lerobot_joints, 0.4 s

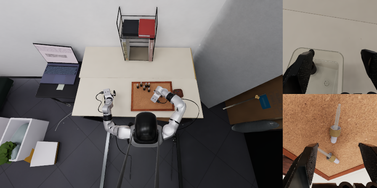R joints -95 -47 93 14 -2 -6 69, 337 -116 74, 14 -8 -99, 58 81 2, 56. L joints -18 44 22 -13 -57 64 20, 349 315 105, 84 17 -52, 22 -98 3, 64. Camera -28 23 1045, 36 2 -93, 1 -100 -1
{"right_j1.pos": -94.5, "right_j2.pos": -47.4, "right_j3.pos": 92.5, "right_j4.pos": 14.0, "right_j5.pos": -2.3, "right_j6.pos": -6.4, "right_j7.pos": 69.2, "right_grip.pos": 69, "left_j1.pos": -18.2, "left_j2.pos": 44.2, "left_j3.pos": 21.7, "left_j4.pos": -13.2, "left_j5.pos": -57.2, "left_j6.pos": 63.6, "left_j7.pos": 20.3, "left_grip.pos": 79}

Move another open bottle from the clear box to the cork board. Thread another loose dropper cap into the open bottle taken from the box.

{"right_j1.pos": -93.8, "right_j2.pos": -45.6, "right_j3.pos": 91.8, "right_j4.pos": 20.8, "right_j5.pos": 0.6, "right_j6.pos": -8.8, "right_j7.pos": 70.6, "right_grip.pos": 70, "left_j1.pos": -18.6, "left_j2.pos": 44.1, "left_j3.pos": 24.4, "left_j4.pos": -9.9, "left_j5.pos": -56.9, "left_j6.pos": 64.9, "left_j7.pos": 24.6, "left_grip.pos": 80}
